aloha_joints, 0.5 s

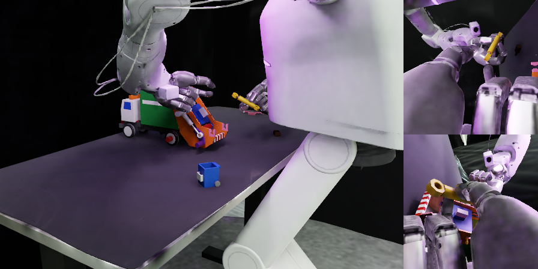R joints 75 -71 -25 122 -21 -11 1, 273 -72 138, -11 99 -11, -53 3 85, 10, tips -35 -86 194, -33 -102 194, -18 -75 99, 1 -78 91, 19 -87 80. L joints 94 -45 -29 86 -38 39 20, 331 47 186, -79 -60 -13, 52 -53 -67, 26, tips -43 78 196, -41 112 196, -17 75 101, 3 76 93, 21 82 84. Camera -227 922 338, 54 -80 -26, -83 -56 0
[1.639, -0.781, -0.514, 1.493, -0.672, 0.688, 0.343, 0.27, -0.043, 0.078, 0.196, -0.041, 0.112, 0.196, -0.017, 0.075, 0.101, 0.003, 0.076, 0.093, 0.021, 0.082, 0.084, 1.306, -1.234, -0.443, 2.121, -0.360, -0.185, 0.012, 0.10, -0.035, -0.086, 0.194, -0.033, -0.102, 0.194, -0.018, -0.075, 0.099, 0.001, -0.078, 0.091, 0.019, -0.087, 0.080]

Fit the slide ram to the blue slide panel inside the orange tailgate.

[1.639, -0.781, -0.514, 1.493, -0.672, 0.688, 0.343, 0.29, -0.043, 0.079, 0.196, -0.041, 0.112, 0.196, -0.017, 0.075, 0.101, 0.003, 0.076, 0.093, 0.021, 0.082, 0.084, 1.265, -1.140, -0.414, 2.081, -0.261, -0.155, 0.085, 0.00, -0.035, -0.086, 0.194, -0.033, -0.102, 0.193, -0.018, -0.075, 0.099, 0.001, -0.078, 0.091, 0.019, -0.087, 0.080]
